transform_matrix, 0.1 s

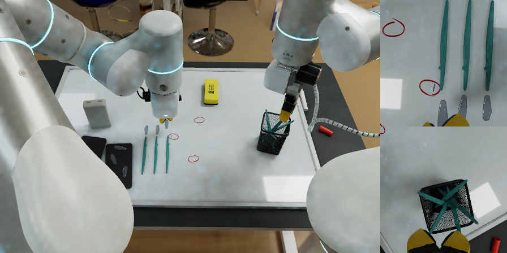R 650 -261 163, -1 0 -100, 85 -53 -1, 17. L 741 81 51, 1 0 -100, 2 100 0, 7. Camera 61 34 836, 64 -3 -77, -3 -100 1
right matrix: 0.530 0.848 -0.010 0.650 0.848 -0.530 0.005 -0.261 -0.001 -0.011 -1.000 0.163; gripper: 0.017
left matrix: -1.000 0.016 0.008 0.741 0.016 1.000 0.002 0.081 -0.008 0.002 -1.000 0.051; gripper: 0.007

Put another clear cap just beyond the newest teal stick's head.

right matrix: 0.469 0.883 -0.002 0.659 0.883 -0.469 0.005 -0.303 0.003 -0.004 -1.000 0.165
left matrix: -1.000 0.021 0.006 0.742 0.021 1.000 0.003 0.078 -0.006 0.004 -1.000 0.049; gripper: 0.000
